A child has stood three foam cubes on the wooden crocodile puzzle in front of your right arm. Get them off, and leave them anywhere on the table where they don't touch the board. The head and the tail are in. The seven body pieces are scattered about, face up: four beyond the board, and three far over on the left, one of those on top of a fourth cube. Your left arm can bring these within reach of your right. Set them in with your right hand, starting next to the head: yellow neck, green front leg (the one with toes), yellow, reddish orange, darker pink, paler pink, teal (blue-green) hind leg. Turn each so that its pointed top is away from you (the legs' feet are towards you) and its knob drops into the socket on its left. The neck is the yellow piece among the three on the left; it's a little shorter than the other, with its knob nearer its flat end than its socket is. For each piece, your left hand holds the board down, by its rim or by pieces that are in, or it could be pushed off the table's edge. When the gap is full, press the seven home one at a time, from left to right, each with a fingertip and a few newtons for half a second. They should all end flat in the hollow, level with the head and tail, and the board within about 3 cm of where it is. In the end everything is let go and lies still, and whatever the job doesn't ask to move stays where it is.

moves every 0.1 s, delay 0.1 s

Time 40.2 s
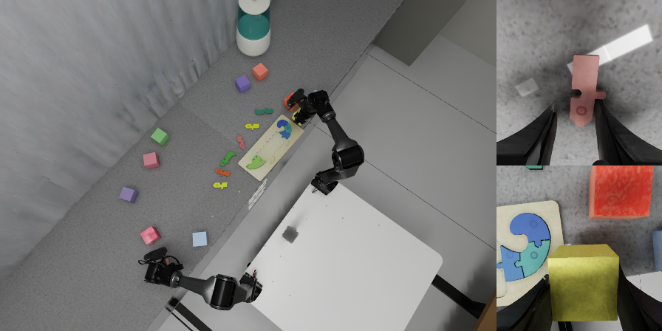C574 R563824400487598518571497570050 L416839233492600498593508535035

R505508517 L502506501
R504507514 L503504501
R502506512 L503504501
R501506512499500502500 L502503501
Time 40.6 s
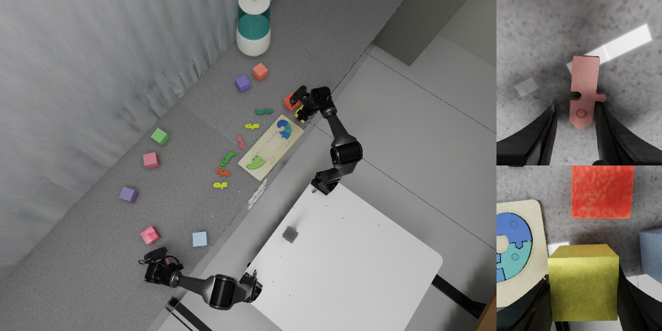C574 R567826403488598516571497571050 L417840233493600497593508535035

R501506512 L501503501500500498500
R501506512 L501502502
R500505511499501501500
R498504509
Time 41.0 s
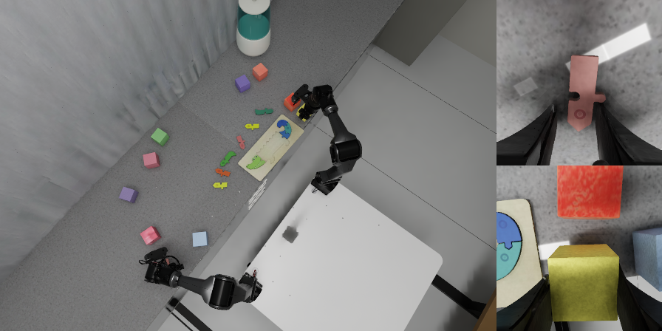C574 R569827406488598515571498571050 L417840233493600497593507535035

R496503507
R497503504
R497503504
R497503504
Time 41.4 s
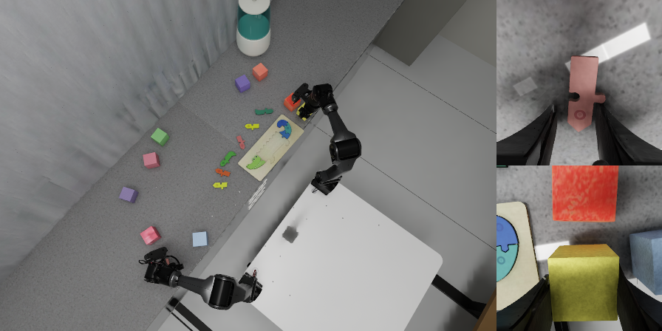C574 R569827407488598515571498571050 L417840233494600497594507535035

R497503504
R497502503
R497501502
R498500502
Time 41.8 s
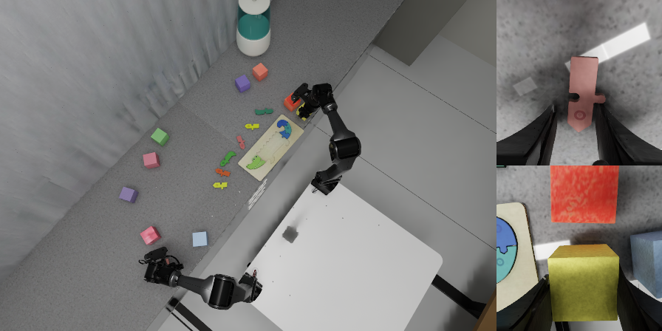C574 R568828407488598514571499571050 L417840233494600497594507535035

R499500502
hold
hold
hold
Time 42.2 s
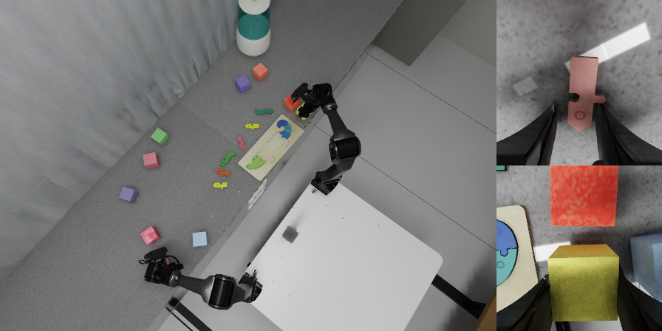C574 R568828407487598515571499570050 L417840233494600497594507535035

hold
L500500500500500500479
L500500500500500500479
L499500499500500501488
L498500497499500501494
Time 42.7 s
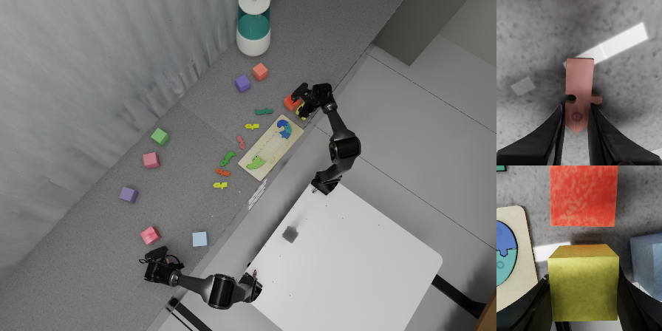C574 R568828408487598515571499570050 L417841234495600498594506535020

L498500498499500501494
L499500498499500501494
L500492499500501503504
R500501500 L501485501500502504500
R500502500 L507477510501508507500
R500502500 L513469518502514509500
R500503499 L518465525502519510500
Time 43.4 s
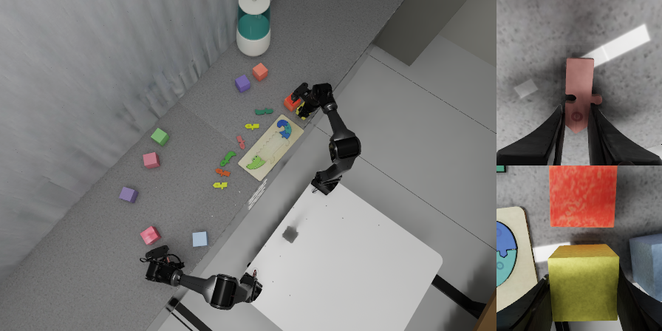C574 R568828408487598515571499570050 L419837237490600499595510530020

R500504499 L519466528502521510500
R500504499 L515475522502516507500
R500505498 L516476522502516507500
R500505497498499500500 L518475524503517507500
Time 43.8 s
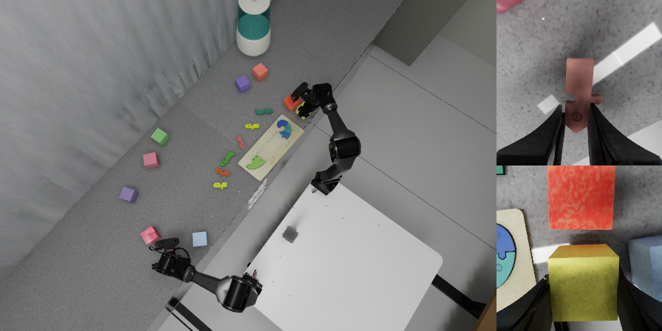C574 R568828408487598516571498570050 L424829245482598504598518511020

R500505497 L515479520502514506500
R501505497 L517483523502516505500
R501505497 L519487527501519504500
R501505497 L522490533500523503500
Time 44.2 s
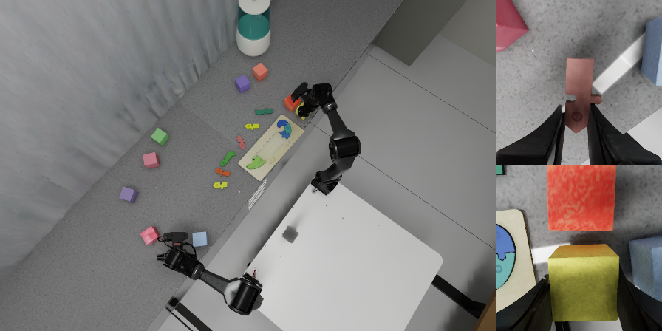C574 R568828408486598515571499570050 L429824252478597509597523495020

R500505497498499499500 L523492536500525502500
R500505497 L524494536500525502500
R500506497 L524495536500525502500
R500505497 L524495537500525502500
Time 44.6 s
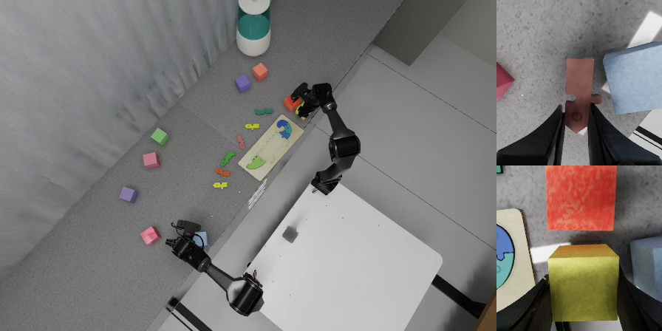C574 R568829408486598515571500570050 L437823264480597514592524468020

R500505497 L524495537500525502500
R500505497 L523494538500524502500
R501506497498499499500 L522494539500524502500
R501506497 L522495539500525503500
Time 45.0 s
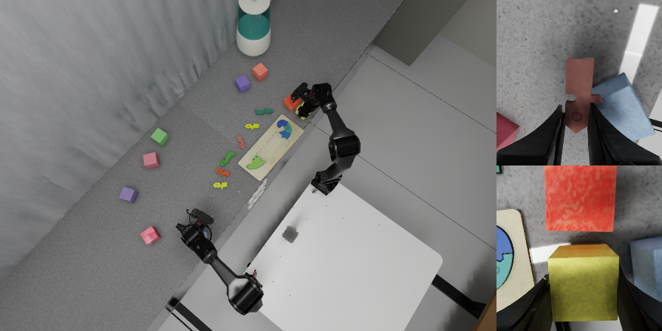C574 R568830409486598515572500570050 L445823276483597518580524444020

R500506497 L523496539500525503500
R500505497 L522500539499525502500
R501505497498499499500 L521504539498524501500
R501506496 L521509538497524501500
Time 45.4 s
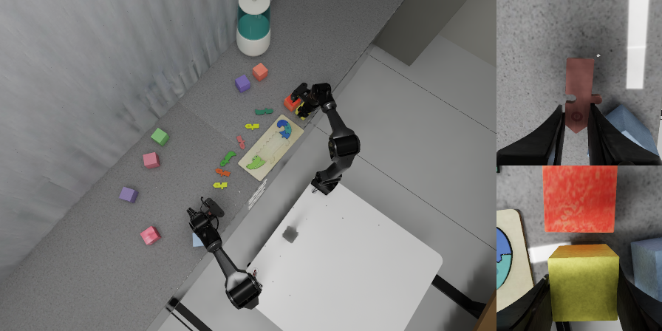C574 R568830409487598514572500570050 L452824286487597519564523427020

R500506496 L522512538497523500500
R501505496 L515507527498517501500
R501504496 L513505526499516501500
R500505496 L513504525500515501500
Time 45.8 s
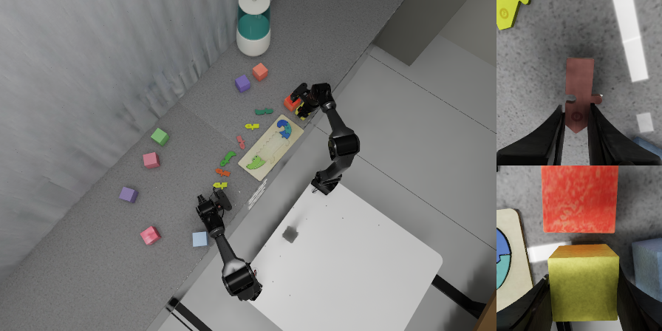C574 R568831409487598513572500570050 L460830297492598516544517412020

R500505496 L513504526500515501500
R500505496 L512504523500513501500
R501504496 L509502520500511501500
R500504496 L507499516501509501500
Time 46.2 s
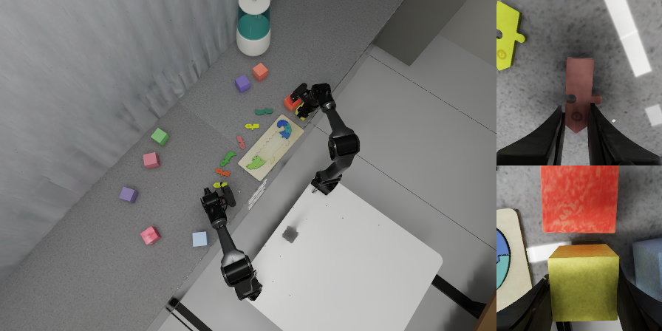C574 R568831409487598513572500570050 L464835303495599513531514406020

R500504496498499499500 L505497513502508501500
R500503497 L504496511502507501500
R500502498 L504495511502506501500
R500501498 L504495511502506501500
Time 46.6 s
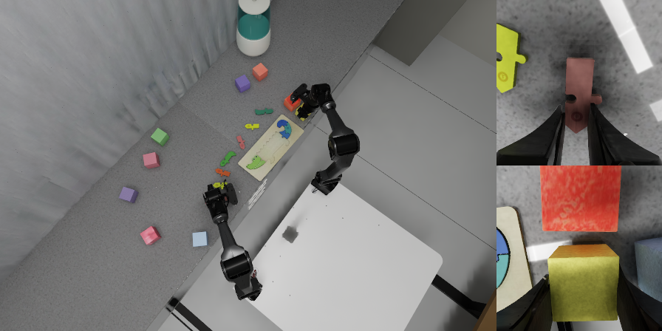C574 R568832408487598513572501570050 L465837306496599512525512404020

R500501498 L505495511502505501500
L504494509502505501500
L502492507502504501500
L500490505503503501500
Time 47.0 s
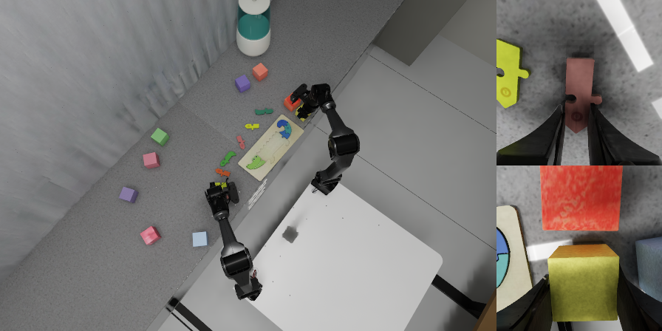C574 R568832408487598512572501570050 L467839308496599511521511403020

L500489504503502501500
L500489503503501501500
L500489503503501501500
L500490502
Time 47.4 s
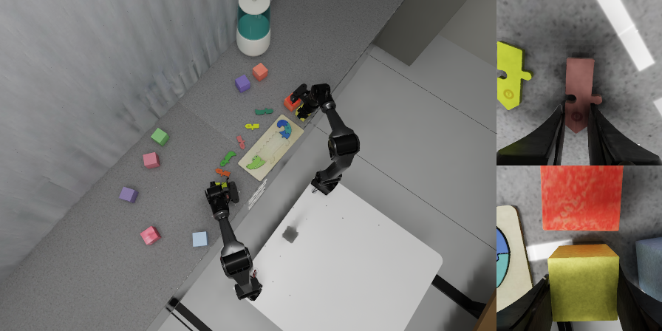C574 R568832408487598512571501570050 L467838309496599511520512403020

L501492501
L501494500
L501497500
hold
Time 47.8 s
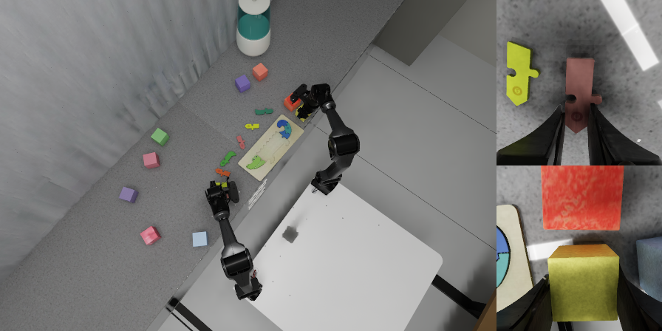C574 R568832408487598512571501570050 L467836309496599513519514403020

hold
hold
hold
R500500500500500500523
R500500500500500500523
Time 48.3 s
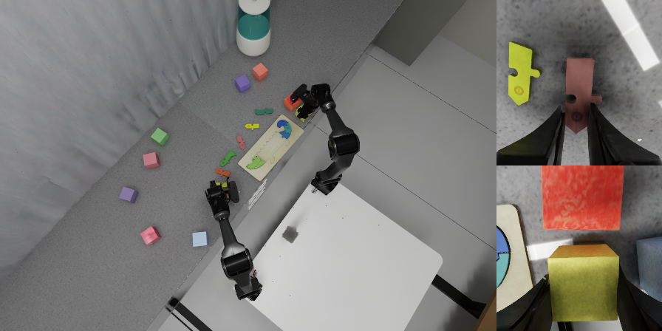C574 R568832408487598512571501570058 L467836309495599514519514403020

R500500500500500500514
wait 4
R499485499504500501500 L500502500
R498470498508499502500 L500503500
R497468498509500502500 L500503500
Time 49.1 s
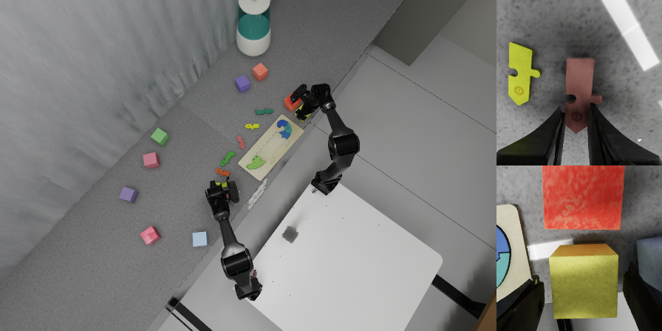C574 R568831408487598513571500570071 L467836309496599514519514403020

R485470494508497503500 L500504499499500500500
R473476489507495503500 L500505499
R476482491505496503500 L500505499
R473487489504496503500 L500506499498500499500
